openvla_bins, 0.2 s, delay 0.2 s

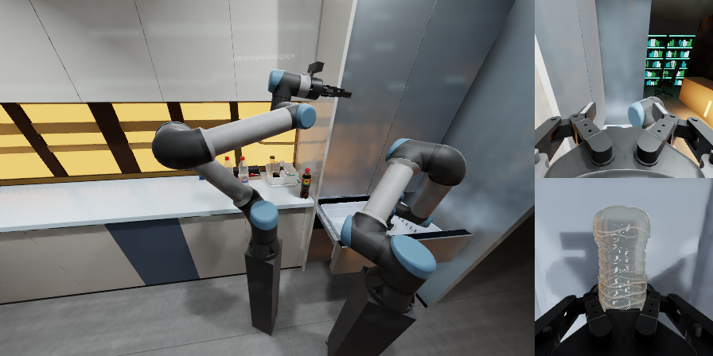R 801 350 1120, -1 87 49, 12 48 -87, 57. L 305 -333 630, 98 9 16, 9 49 -87, 85. Camera 666, 0 -87 -49

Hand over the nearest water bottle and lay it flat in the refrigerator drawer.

128 129 129 128 128 128 50 128 128 128 128 128 128 254
